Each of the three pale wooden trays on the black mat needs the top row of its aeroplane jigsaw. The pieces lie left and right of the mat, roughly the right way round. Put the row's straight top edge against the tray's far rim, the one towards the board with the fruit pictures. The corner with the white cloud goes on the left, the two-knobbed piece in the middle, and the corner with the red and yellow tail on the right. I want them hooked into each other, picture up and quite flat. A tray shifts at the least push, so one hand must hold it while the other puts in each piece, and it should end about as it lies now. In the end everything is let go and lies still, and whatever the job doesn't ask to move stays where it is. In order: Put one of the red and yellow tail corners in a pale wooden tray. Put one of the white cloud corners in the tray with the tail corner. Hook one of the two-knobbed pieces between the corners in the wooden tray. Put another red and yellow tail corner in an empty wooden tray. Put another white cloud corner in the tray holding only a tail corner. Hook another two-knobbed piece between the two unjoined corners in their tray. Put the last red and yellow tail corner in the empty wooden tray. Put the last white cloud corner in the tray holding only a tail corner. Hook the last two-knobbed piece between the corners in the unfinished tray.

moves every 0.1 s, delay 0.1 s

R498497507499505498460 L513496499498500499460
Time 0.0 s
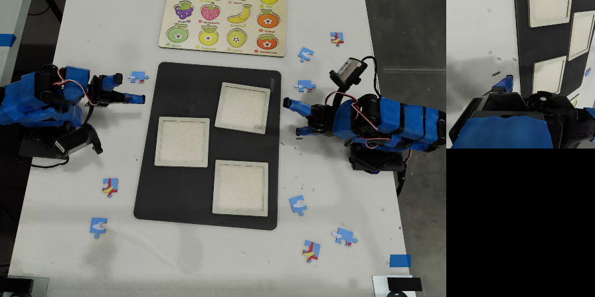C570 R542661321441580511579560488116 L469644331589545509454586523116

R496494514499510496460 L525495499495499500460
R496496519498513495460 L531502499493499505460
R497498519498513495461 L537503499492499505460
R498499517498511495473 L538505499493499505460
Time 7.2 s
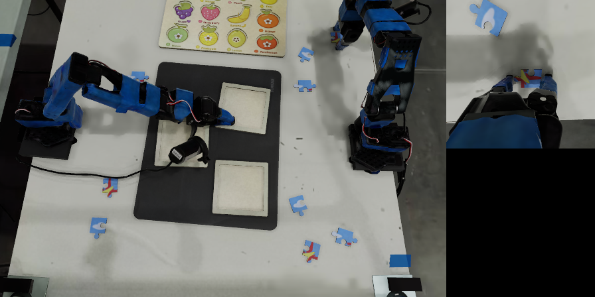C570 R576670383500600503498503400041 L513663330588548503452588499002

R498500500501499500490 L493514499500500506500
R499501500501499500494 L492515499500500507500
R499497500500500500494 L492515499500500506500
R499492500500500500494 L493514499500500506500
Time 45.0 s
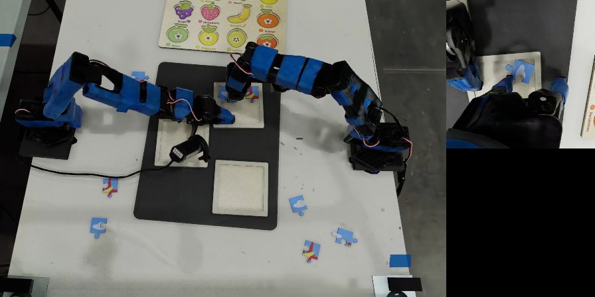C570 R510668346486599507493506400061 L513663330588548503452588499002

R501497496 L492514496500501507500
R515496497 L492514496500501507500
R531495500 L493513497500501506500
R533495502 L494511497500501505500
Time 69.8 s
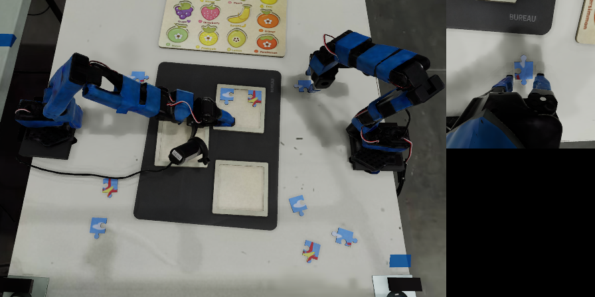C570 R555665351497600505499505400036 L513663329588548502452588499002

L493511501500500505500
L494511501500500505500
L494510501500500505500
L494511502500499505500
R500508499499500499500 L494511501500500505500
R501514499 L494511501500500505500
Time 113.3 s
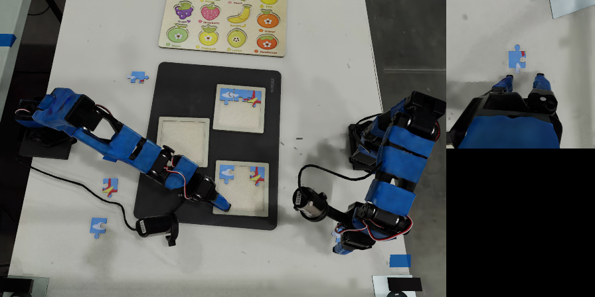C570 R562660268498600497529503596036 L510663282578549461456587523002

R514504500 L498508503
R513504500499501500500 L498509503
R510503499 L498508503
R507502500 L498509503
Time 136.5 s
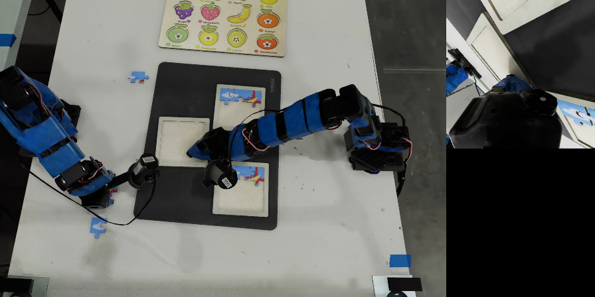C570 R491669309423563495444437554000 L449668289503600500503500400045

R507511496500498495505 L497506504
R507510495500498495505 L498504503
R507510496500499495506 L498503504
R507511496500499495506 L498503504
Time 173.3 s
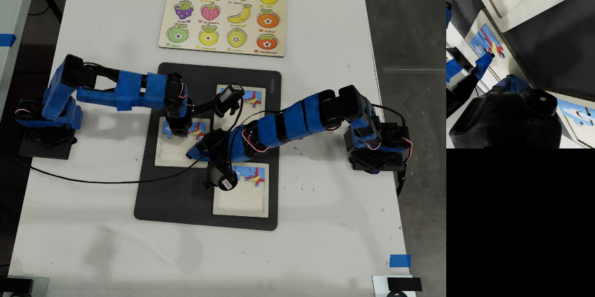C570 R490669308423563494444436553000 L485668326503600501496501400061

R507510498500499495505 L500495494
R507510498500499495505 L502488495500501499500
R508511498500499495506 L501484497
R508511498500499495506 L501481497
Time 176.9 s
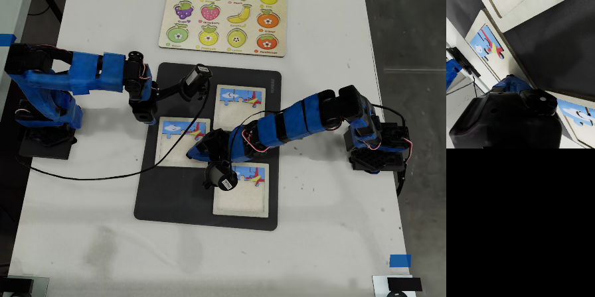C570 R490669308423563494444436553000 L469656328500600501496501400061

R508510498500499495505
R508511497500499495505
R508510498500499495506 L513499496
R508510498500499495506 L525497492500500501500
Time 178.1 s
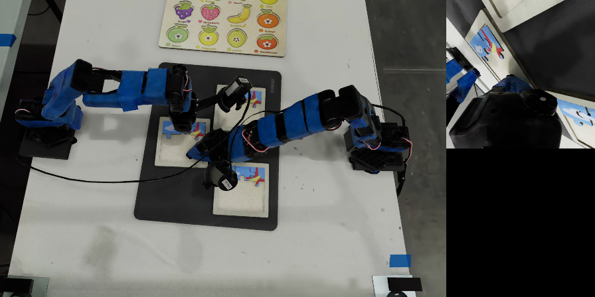C570 R490669308423563494444436553000 L487660324501600501496501400061

R507510498500499495505 L503511495
R508510498500499495505 L501510495
R508510498500499495506 L498510496
R508511498500499495506 L497509497
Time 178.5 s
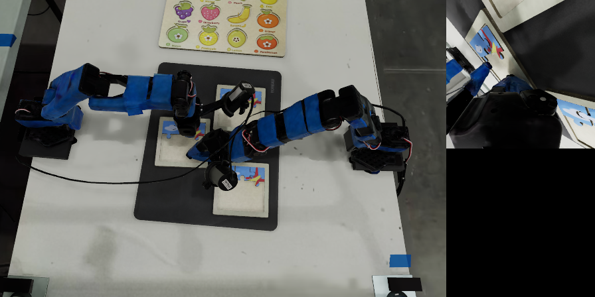C570 R490669308423563494444436553000 L488664324501600501496501400061

R508510498500499495505 L498509497
R508511498500499495505 L498506497
R508511498500499495506 L499503497
R508511497500499495506 L500500496
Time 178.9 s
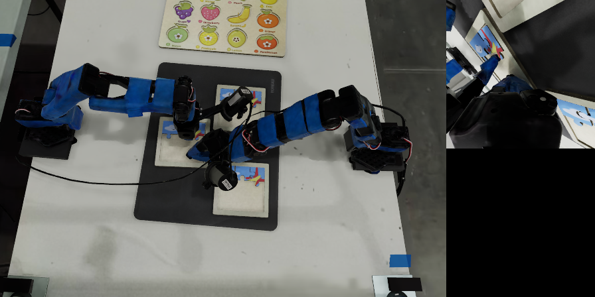C570 R490669308423563494444436553000 L488667324500600501496501400061

R507510498500499495505 L500500496
R508510499500500495505 L500500497
R508511499500499495506 L500500497
R508510498500499495506 L500500497
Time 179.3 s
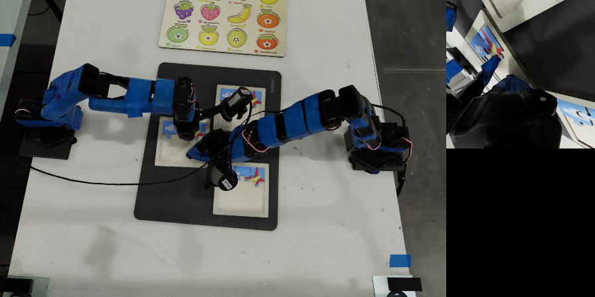C570 R490669308423563494444436553000 L488668323500600501496501400061

R507510498500499495505
R507510498500499495505
R508510498500499495506
R508510498500499495506
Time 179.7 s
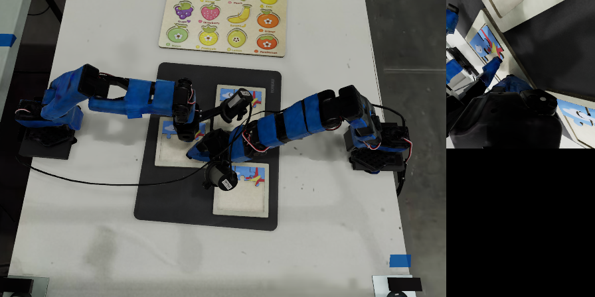C570 R490669308423563494444436553000 L488668323500600501496501400061

R508511499500500495505 L499504503
R508510498500499495505 L500508505
R507510498500499495506 L502505507
R508511498500499495506 L503502508
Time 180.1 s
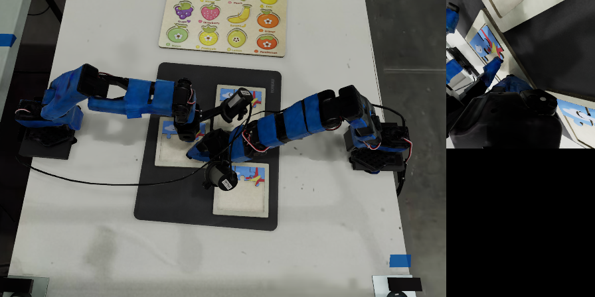C570 R490669308423563494444436553000 L488668323502600501496501400061

R508511498500499495505 L501503509
R507510499500500495505 L500504509500500503500
R507510498500499495506 L499503509500500503500
R508511497500499495506 L498504508
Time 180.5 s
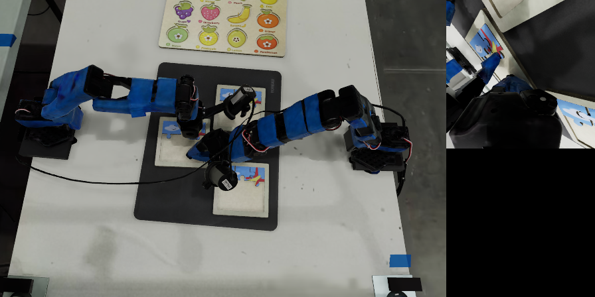C570 R490669308423563494444436553000 L490668325503600501496501400061

R508510498500499495505 L497504507
R507510498500499495505 L497503505
R508510498500499495506 L497500499
R508510498500499495506 L496498494500500501500
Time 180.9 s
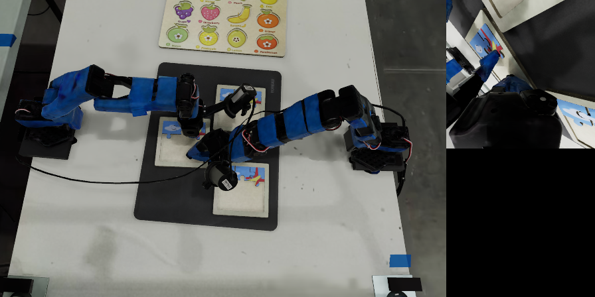C570 R490669308423563494444436553000 L490668325503600501496501400061

R508510499500500495505 L497498493
R508510498500499495505 L498490497
R507510498500499495506 L500482499
R508511498500499495506 L501486500
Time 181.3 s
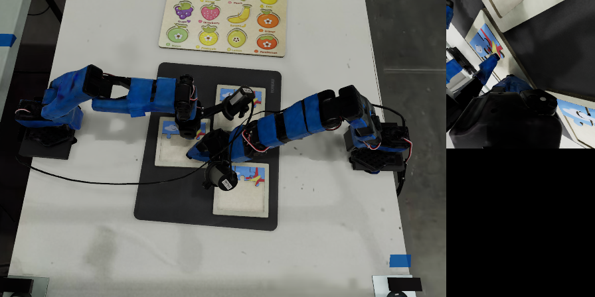C570 R490669308423563494444436553000 L488665324500600501496501400061

R508510498500499495505 L501497500
R508510498500499495505 L498501500
R508510498500499495506
R508510498500499495506
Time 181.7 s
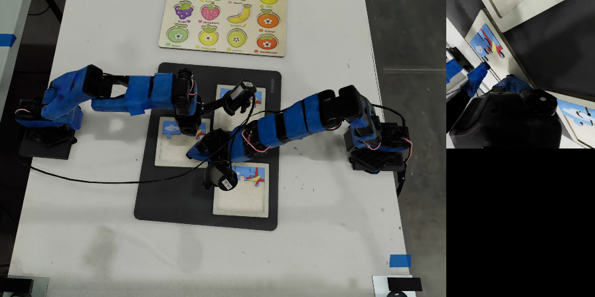C570 R490669308423563494444436553000 L489662324503600501496501400061

R508511498500499495505
R507510498500499495505
R507510498500499495506
R508511498500499495506 L496489503500498499500
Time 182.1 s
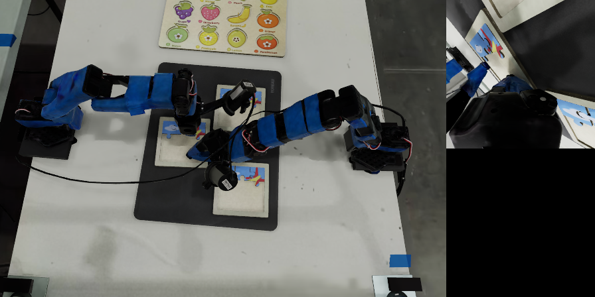C570 R490669308423563494444436553000 L489662324502600501496501400061

R508510498500499495505 L494477506500497497500
R508510498500499495505 L484473507500497499500
R508510498500499495506 L474476508500497501500
R508511498500499495506 L478483508500496499500
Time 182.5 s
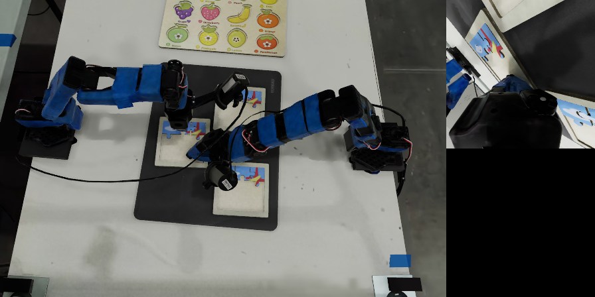C570 R490669308423563494444436553000 L483656325500600501497501400061

R502496497500499500505 L477489508500496497500
R496482497499499505505 L471494508500496498500
R494478496499499507506 L474494507500496497500
R492475497499500508506 L474497506500496497500
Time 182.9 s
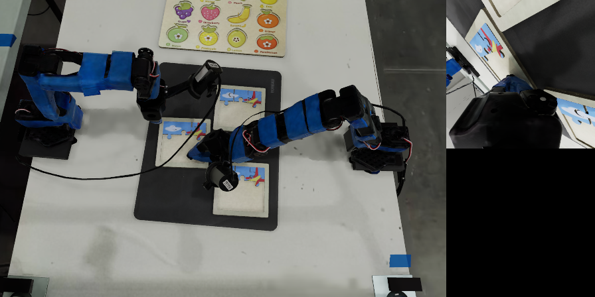C570 R491669307423564493443437552000 L470652327498600501501501400061

R489469498499500511505 L469501505500496497500
R487467500498501512505 L473501505500496497500
R484459501498501515505 L477502504500496497500
R483453501498501517505 L476505503500496497500
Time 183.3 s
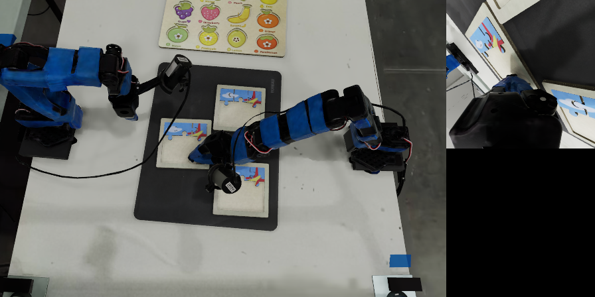C570 R491667306423563492443436552001 L459653328498600501504501400061

R495455502499501511505 L486503503500497497500
R509460504499501503505 L498500502500498497500
R519465507500502499500 L502500502
R524469509500502498500 L502500502
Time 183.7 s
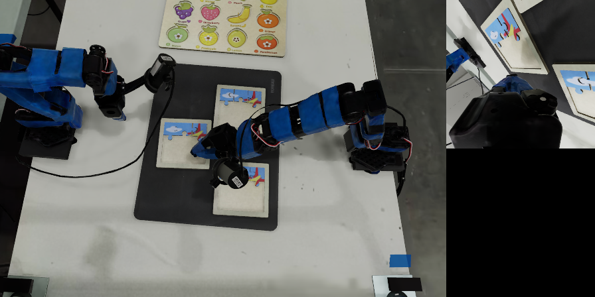C570 R495659306424564492442437552001 L454654329499600501506501400061

R519472509500503500500
R520476509500503500500
R525478509500503499500
R520479508500503500500
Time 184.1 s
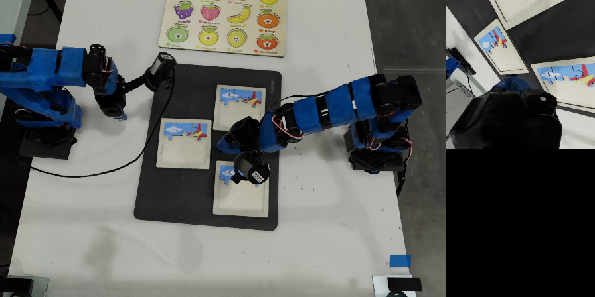C570 R508656308435576493433446551001 L454654329500600501507501400061

R519481507500502500500
R524483508500502499500
R520484508500503500500
R517485507500502501500
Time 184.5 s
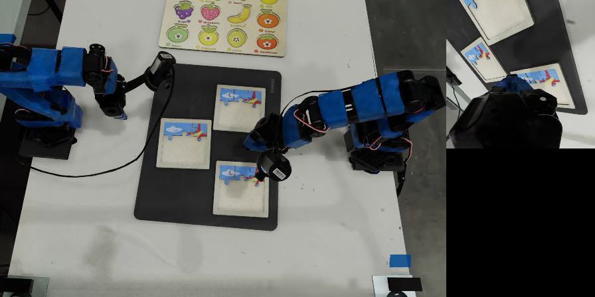C570 R521655309447585495425456550001 L455654329500600501507501400061

R517487506500502501500
R513487506500502502500
R509487505500502504500
R502487505499503506500
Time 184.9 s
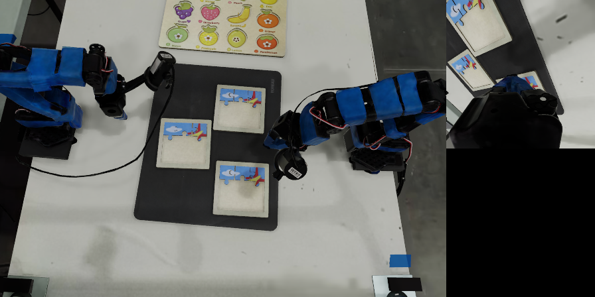C570 R532655310458590496420465549001 L455654329500600501507501400061

R500489504499503506500
R501490504499502506500
R500490504499503507500
R499490504499503506500
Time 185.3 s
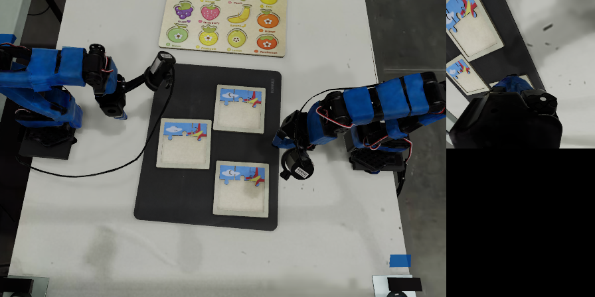C570 R536656310461592496419468549001 L455654329500600501507501400061

R499490504500503506500
R499490504499503507500
R499490504499503507500
R496490504499503508500
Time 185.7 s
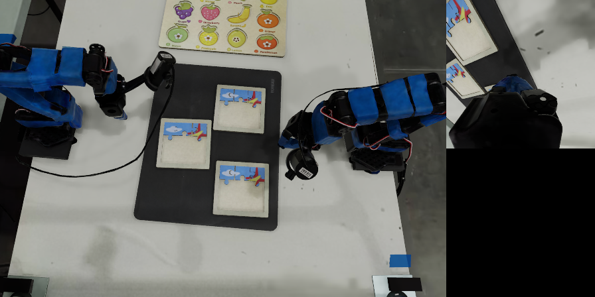C570 R539657311465593496418471549001 L455654329500600501507501400061

R492490504499503509500
R491489503499503509500
R491488503499503509500
R491488503499503509500
R491488503499502509500
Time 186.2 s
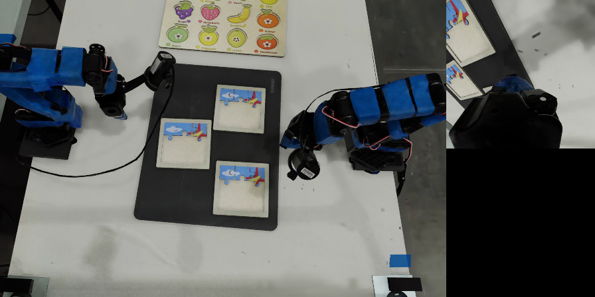C570 R539657311464593496418471549001 L455654329500600501508501400061

R494492503500502506500
R495494503500502505500
R497496502500501503500
R498498501
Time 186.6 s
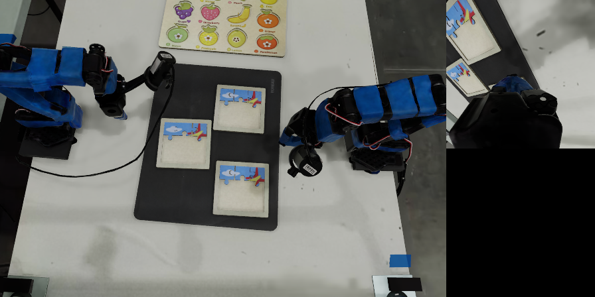C570 R538655311460592496420467551001 L455654329500600501508501400061

R498498500
hold
hold
hold
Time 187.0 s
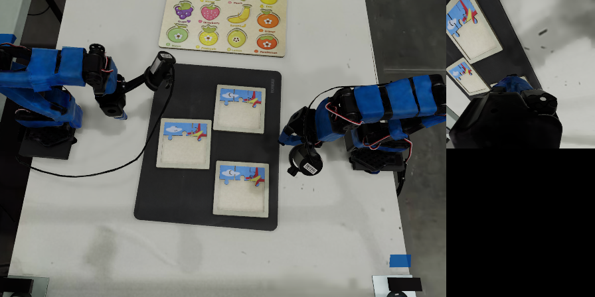C570 R537655311459591497421466551001 L455654329500600501508501400061

hold
hold
hold
hold
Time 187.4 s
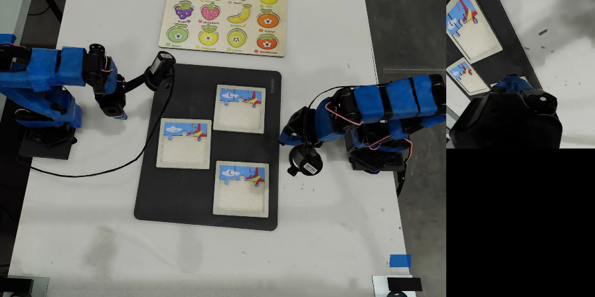C570 R537654311459591496421466551001 L455654329500600501508501400061

hold
hold
hold
hold
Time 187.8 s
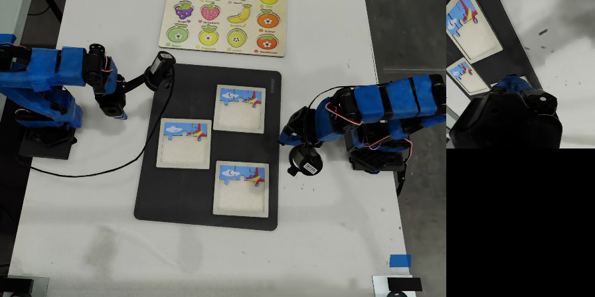C570 R537654311459591496421466551001 L455654329500600501508501400061

hold
hold
hold
hold
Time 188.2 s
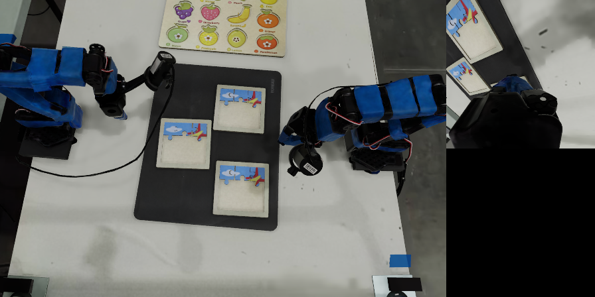C570 R537654311459591496421466551001 L455654329500600501508501400061

done
